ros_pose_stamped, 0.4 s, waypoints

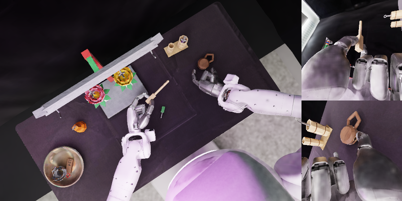R 413 -314 56, 79 -48 -37, -52 -85 0, 72, tips -63 -52 198, -59 -138 199, -27 -77 97, -7 -80 91, 11 -88 81. L 440 -21 181, 16 -97 16, 87 6 -50, 12, tips -44 85 189, -44 104 190, -27 77 97, -6 80 92, 12 87 83. Camera 379 24 1045, 6 -5 -100, -58 -81 0
right_pose: {position: {x: 0.4135, y: -0.3142, z: 0.0563}, orientation: {x: 0.796, y: -0.221, z: 0.542, w: 0.154}}
right_gripper: {position: 0.0720}
right_thumb: {thumb_x: -0.0625, thumb_y: -0.0523, thumb_z: 0.1983}
right_index: {index_x: -0.0589, index_y: -0.1381, index_z: 0.1988}
right_middle: {middle_x: -0.0270, middle_y: -0.0772, middle_z: 0.0966}
right_ring: {ring_x: -0.0067, ring_y: -0.0799, ring_z: 0.0908}
right_little: {little_x: 0.0111, little_y: -0.0878, little_z: 0.0809}
left_pose: {position: {x: 0.4405, y: -0.0211, z: 0.1808}, orientation: {x: 0.276, y: 0.585, z: -0.628, w: 0.433}}
left_gripper: {position: 0.0116}
left_thumb: {thumb_x: -0.0443, thumb_y: 0.0847, thumb_z: 0.1895}
left_index: {index_x: -0.0445, index_y: 0.1043, index_z: 0.1901}
left_middle: {middle_x: -0.0272, middle_y: 0.0771, middle_z: 0.0971}
left_ring: {ring_x: -0.0064, ring_y: 0.0803, ring_z: 0.0923}
left_little: {little_x: 0.0120, little_y: 0.0874, little_z: 0.0832}

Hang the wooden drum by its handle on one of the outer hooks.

right_pose: {position: {x: 0.4127, y: -0.3257, z: 0.0451}, orientation: {x: 0.814, y: -0.290, z: 0.491, w: 0.111}}
right_gripper: {position: 0.0742}
right_thumb: {thumb_x: -0.0624, thumb_y: -0.0526, thumb_z: 0.1984}
right_index: {index_x: -0.0586, index_y: -0.1375, index_z: 0.1989}
right_middle: {middle_x: -0.0271, middle_y: -0.0773, middle_z: 0.0965}
left_pose: {position: {x: 0.4406, y: -0.0211, z: 0.1810}, orientation: {x: 0.275, y: 0.585, z: -0.628, w: 0.433}}
left_gripper: {position: 0.0000}
left_index: {index_x: -0.0445, index_y: 0.1042, index_z: 0.1900}
left_ring: {ring_x: -0.0065, ring_y: 0.0803, ring_z: 0.0922}
